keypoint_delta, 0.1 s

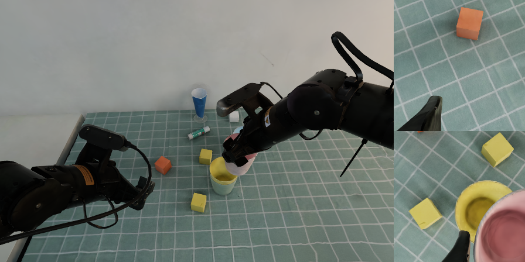R 80 374 284, -29 90 34, 77 1 63, 76. L -157 390 218, 22 82 53, 92 0 -39, 100. Camera 584, -3 75 66, 100 4 0

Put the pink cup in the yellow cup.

R485499508505501499497501496 L500500500504500499496500502
